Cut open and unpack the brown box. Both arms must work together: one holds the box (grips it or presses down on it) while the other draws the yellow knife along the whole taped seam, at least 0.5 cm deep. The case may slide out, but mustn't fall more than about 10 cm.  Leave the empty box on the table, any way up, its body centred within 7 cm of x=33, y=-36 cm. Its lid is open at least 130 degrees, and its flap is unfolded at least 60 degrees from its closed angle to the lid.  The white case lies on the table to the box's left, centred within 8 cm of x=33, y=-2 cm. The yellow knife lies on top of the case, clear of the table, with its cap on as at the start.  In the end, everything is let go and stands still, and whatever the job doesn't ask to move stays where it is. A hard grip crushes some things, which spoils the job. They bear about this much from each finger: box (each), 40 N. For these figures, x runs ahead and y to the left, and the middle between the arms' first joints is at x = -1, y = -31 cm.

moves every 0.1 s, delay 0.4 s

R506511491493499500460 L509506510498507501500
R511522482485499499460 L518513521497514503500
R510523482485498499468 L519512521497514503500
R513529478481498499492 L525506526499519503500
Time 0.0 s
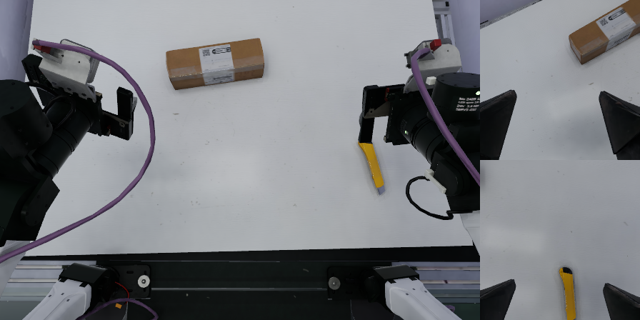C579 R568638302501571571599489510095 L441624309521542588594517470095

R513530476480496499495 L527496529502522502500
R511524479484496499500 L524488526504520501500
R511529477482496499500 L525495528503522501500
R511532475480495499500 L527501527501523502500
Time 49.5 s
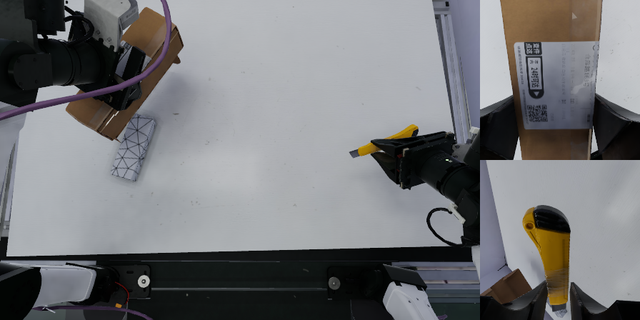C579 R566647288481576562521565427022 L447630314530582548583502444069

L517496534514504516504
L522494540515505517500
L527503539517506520500
L527511535518506521490
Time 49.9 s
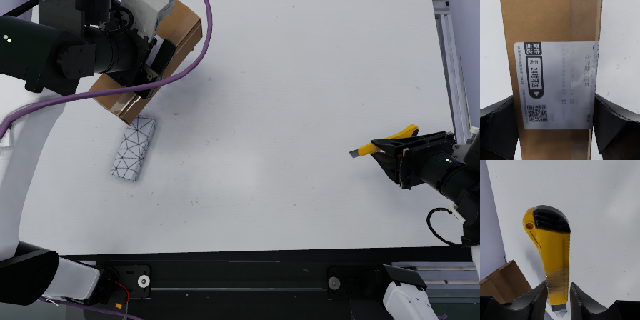C579 R566647288481576562521565427022 L456632321526582551580512441069

L515508527517503519490
L509516521518500519504
L505524518520498519500
L501523515519496518500
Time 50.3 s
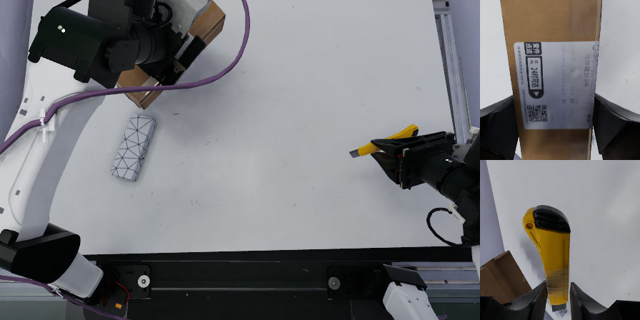C579 R566647288481576562521565427022 L465634329521580556572526436069

L503515510522497516490
L504502513527497514490
L502502511526496513504
L507502504521496509500
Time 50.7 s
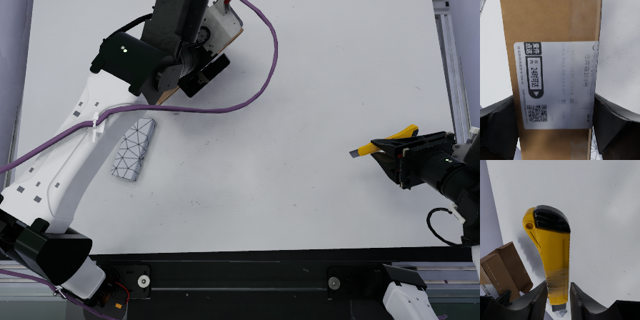C579 R566647288481576562521565427022 L471647330511579560563541434069

L513500499517496505500
L510494500515495502490
L513498495511495500490
L515503490508494498504
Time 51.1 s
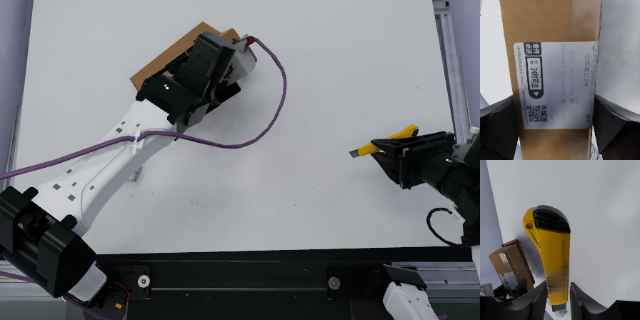C579 R566647288481576562521565427022 L474659329503573568555556438069

L511501492507494498500
L513507489504494496500
L514512488501494495490
L513515488496493490490
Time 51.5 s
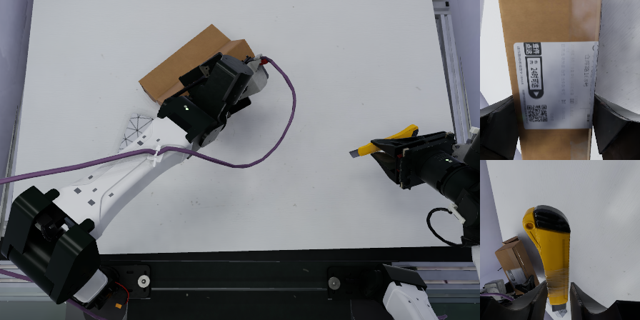C579 R566647288481576562521565427022 L480663326503569572553561440069

L513519487490494486504
L514522485486495483500
L515522483483496482500
L520516480487496486490
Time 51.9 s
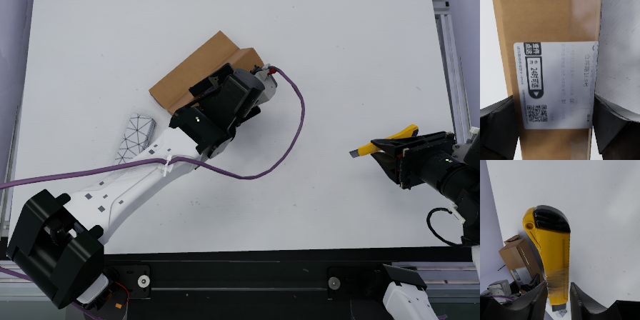C579 R566647288481576562521565427022 L485666321506569572557557441069

L522511479491496491490
L526507476495495495504
L529508470495495496500
L531509468495496497500
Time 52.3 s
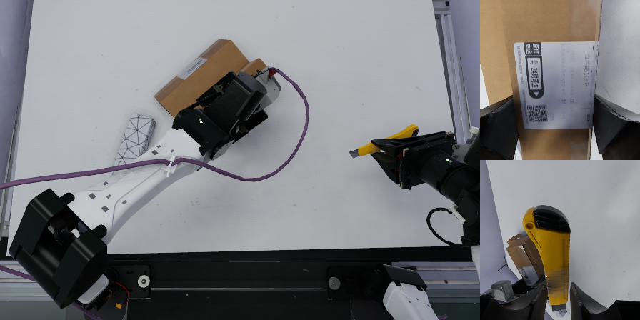C579 R566647288481576562521565427022 L491671316517576563565540435069

L526507473496496498490
L517506482497495500490
L513505487498495500504
L510501491500495500500
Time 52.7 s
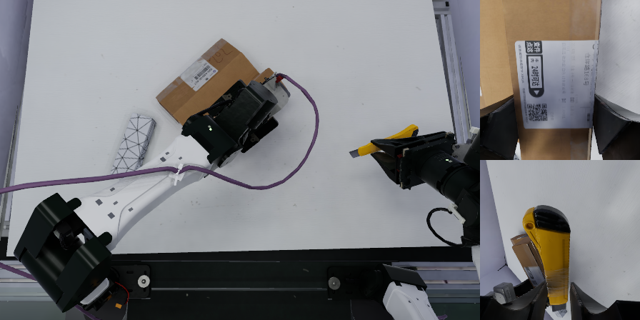C579 R566647288481576562521565427022 L499672309522578559568532433069

L510499493501495500500
L510498495501496500500
L507498499502496500490
L505499500502496500490
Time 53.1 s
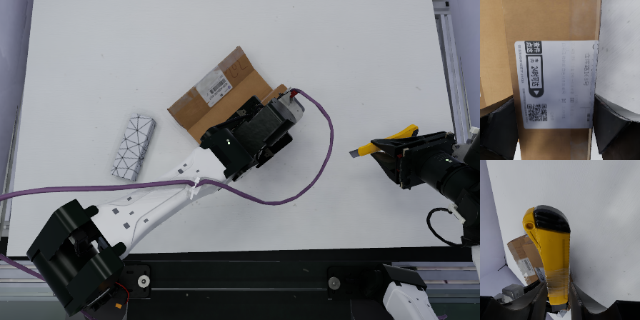C579 R566647288481576562521565427022 L506674302524581554568526432069

L505499500501497499504
L506500499500497498500
L508501498500497498500
L508502498500497498490
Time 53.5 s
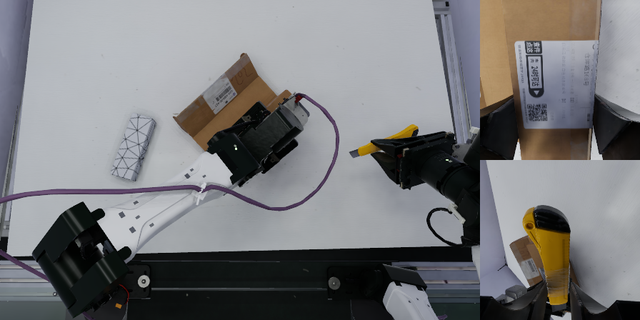C579 R566647288481576562521565427022 L508675299525581553570523432069

L506501499
L505501501501498500504
L504500502
L503500503
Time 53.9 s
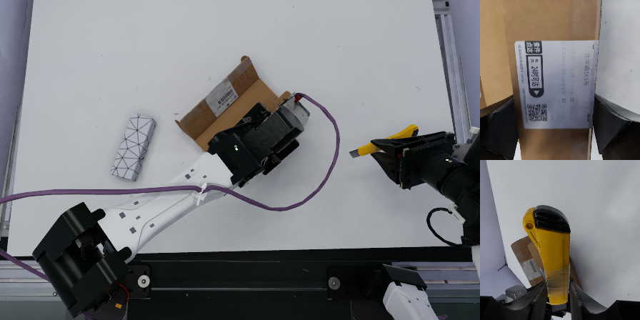C579 R566647288481576562521565427022 L509675298526582551571520432069

L502500503502499501490
L502500503503499501490
L502500503503499501504
L502499503
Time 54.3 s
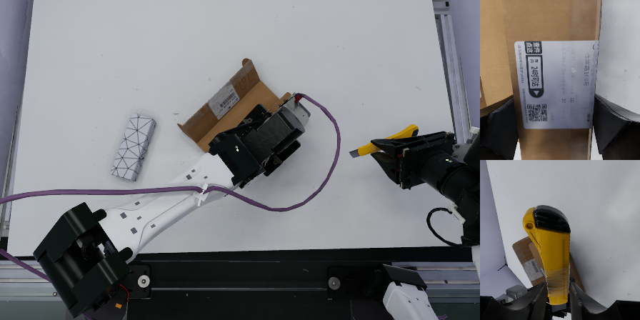C579 R566647288481576562521565427022 L510676297527582550572518433069

L501499503502499501490
L499499504
L498499503502499501504
L497498503
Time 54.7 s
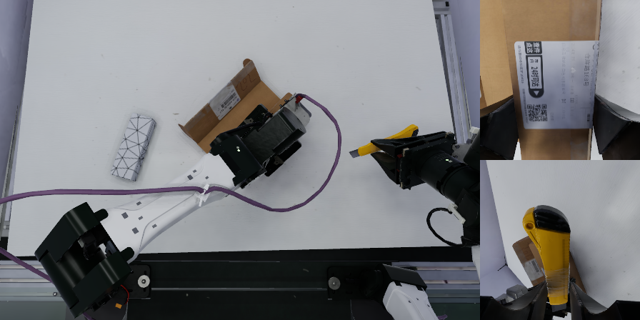C579 R566647288481576562521565427022 L511676297527582550572518433069

L497498503501499501490
L498499502
L499499502501500500504
L499499501
